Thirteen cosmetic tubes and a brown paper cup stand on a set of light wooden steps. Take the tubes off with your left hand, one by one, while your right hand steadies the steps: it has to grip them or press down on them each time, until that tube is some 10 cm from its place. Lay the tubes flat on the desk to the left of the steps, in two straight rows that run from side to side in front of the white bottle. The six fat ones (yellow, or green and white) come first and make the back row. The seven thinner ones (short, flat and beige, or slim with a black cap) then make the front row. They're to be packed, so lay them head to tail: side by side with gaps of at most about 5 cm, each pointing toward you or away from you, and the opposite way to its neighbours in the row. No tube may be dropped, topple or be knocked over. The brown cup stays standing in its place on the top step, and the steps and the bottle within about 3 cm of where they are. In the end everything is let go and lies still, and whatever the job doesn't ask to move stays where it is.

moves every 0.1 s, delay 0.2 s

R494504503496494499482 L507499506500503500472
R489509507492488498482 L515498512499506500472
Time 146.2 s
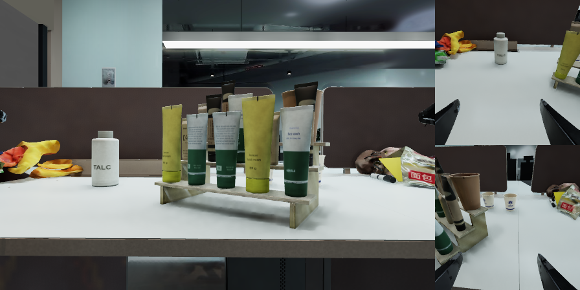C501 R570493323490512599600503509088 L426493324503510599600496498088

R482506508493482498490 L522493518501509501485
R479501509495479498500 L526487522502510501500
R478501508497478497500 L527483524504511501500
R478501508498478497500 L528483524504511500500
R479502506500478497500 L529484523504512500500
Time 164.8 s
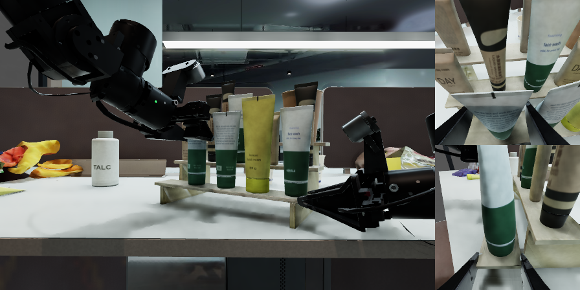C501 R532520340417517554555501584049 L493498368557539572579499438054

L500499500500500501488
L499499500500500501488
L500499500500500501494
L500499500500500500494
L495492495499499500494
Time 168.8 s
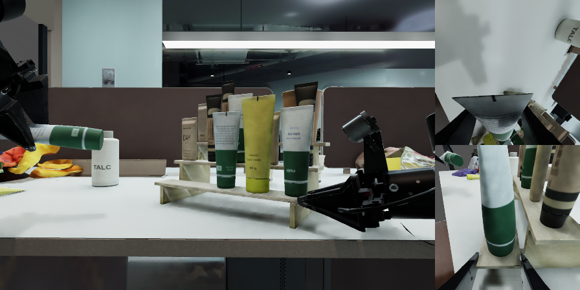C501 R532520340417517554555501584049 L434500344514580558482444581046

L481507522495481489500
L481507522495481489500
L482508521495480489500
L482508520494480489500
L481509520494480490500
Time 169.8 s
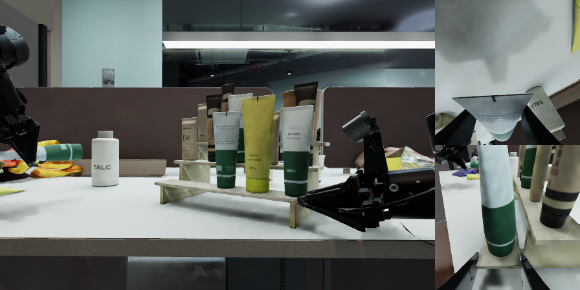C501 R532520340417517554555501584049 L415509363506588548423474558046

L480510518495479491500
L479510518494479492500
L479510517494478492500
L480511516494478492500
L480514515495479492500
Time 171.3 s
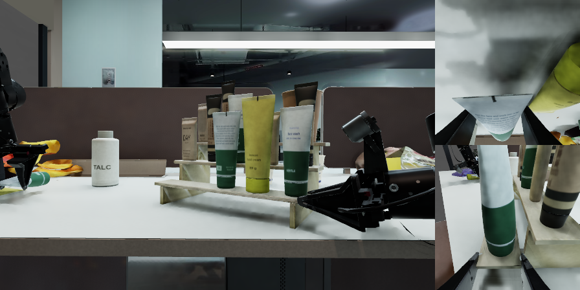C501 R532520340417517554555501584049 L395524380500594534400499502046

L497509499
L497508500
L499505500
L499502500
hold
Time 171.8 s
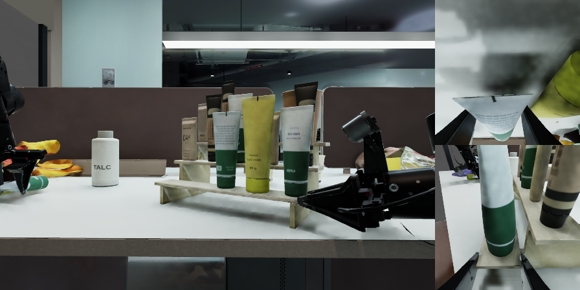C501 R532520340417517554555501584049 L393527380500594534400499501046

hold
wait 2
L500501500500500499514
L501501500500500499511
L501501499500500499506
L500501499
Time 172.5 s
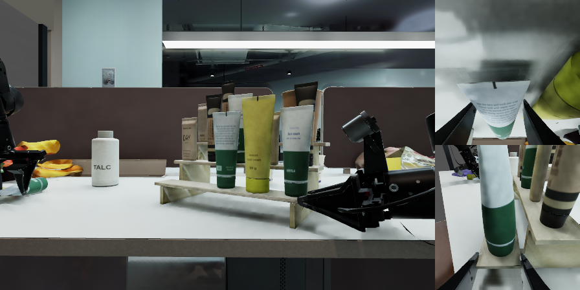C501 R532520340417517554555501584049 L393527380500594535400500501053

L502491499
L503482499
L510475493501505502500
L517471488503511504500
L522479484505517506494
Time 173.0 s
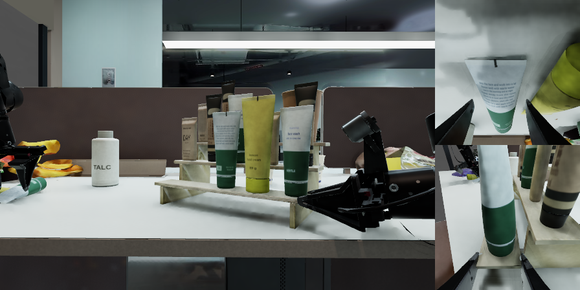C501 R532520340417517554555501584049 L394523380501594535400500502056

L523488482506519507494
L523492483506520508500
L523490486508521508500
L523489485508521509500
L523490485508521509500
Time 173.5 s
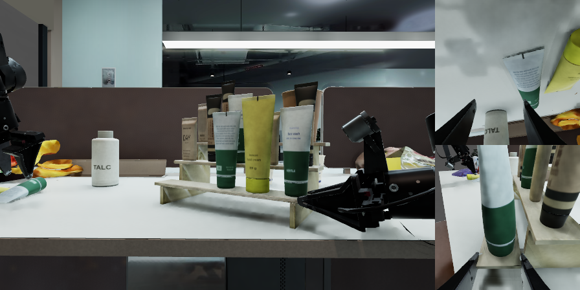C501 R532520340417517554555501584049 L404516372502591542404490528051

L524490485508520509500
L523490485508520509500
L523490485508520510500
L522491484508520510500
L522491484508519511500
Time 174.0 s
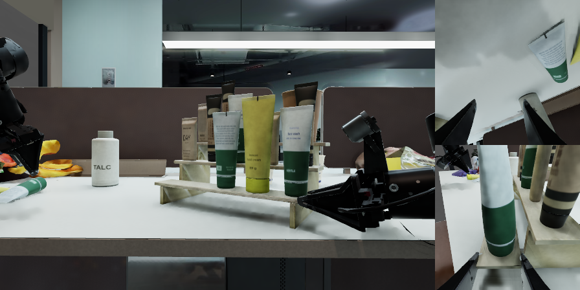C501 R532520340417517554555501584049 L416512363506586550420474554051

L522491484509519511500
L523491484509519511500
L521491484509518511500
L521491485509518512500
L521492484509517512500
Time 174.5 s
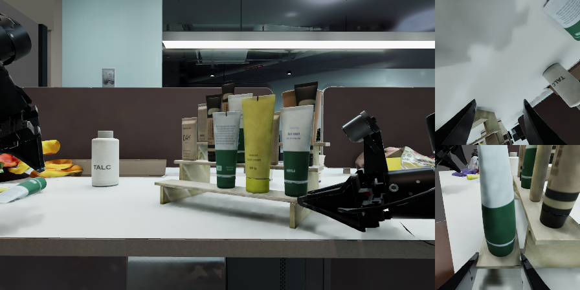C501 R532520340417517554555501584049 L428508355511580558446456571051

L521492484510517513500
L521492484510517513500
L521491485510517513500
L521491484510516513500
L521491484510516513500
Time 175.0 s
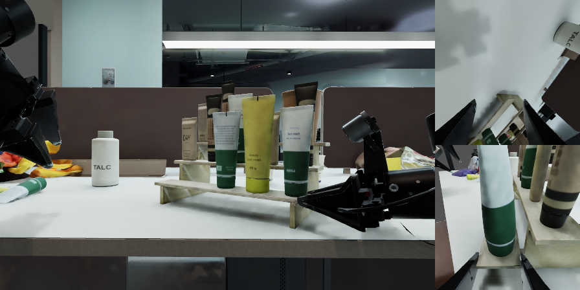C501 R532520340417517554555501584049 L438505347515575565474440575051

L520492484510515513500
L520492484511515514500
L521492484511515514500
L521491485511514514500
L520491485512514514500
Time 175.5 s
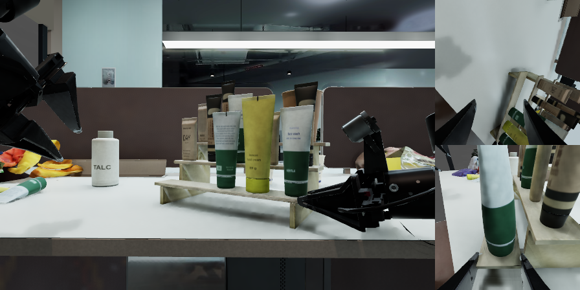C501 R532520340417517554555501584049 L451501337521567571511426566051

L520491485512513514500
L520491486512513514500
L519493489512512514500
L519493492513512514500
L518494496513512514500
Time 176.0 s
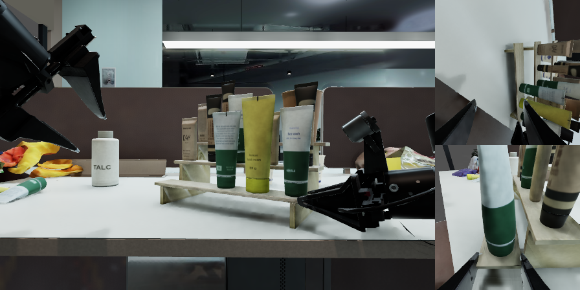C501 R532520340417517554555501584049 L462497328527559576541422547051

L519494498514512514500
L519495501514512515500
L519495503514511514500
L518496506515511514500
L518496507515511514500
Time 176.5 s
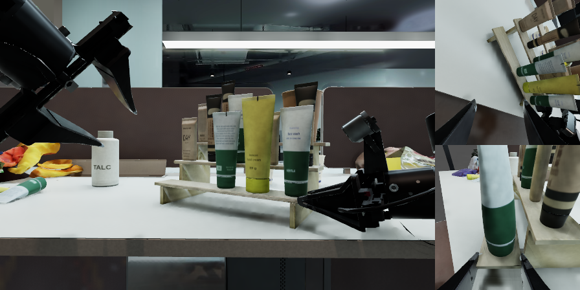C501 R532520340417517554555501584049 L471496325532552579563426523051

L518496510515511514500
L518496512516511514500
L518498515516511514500
L519498516516511514500
L519498518516511513500
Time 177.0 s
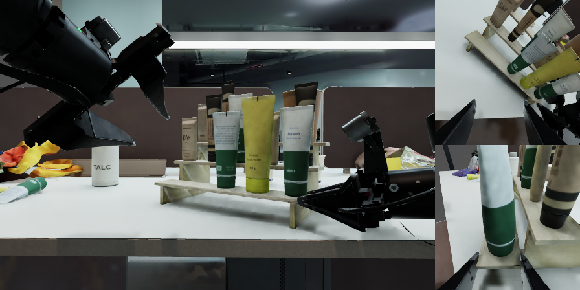C501 R532520340417517554555501584049 L481496329537542583582443492051

L518498519517510513500
L519496520517510513500
L519495521517510513500
L518495520517509512500
L515495517515507510500
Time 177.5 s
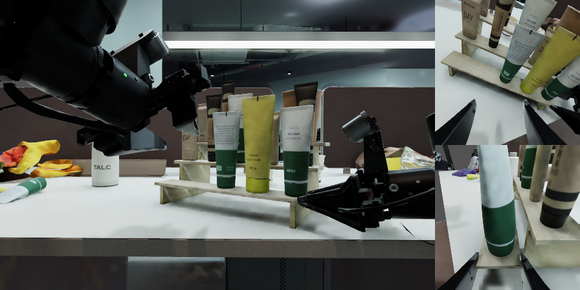C501 R532520340417517554555501584049 L490499338543533584589468467051

L512494514513506508500
L507493508508503504500
L506495507507502503500
L507496507507502503500
L506497507507503503500
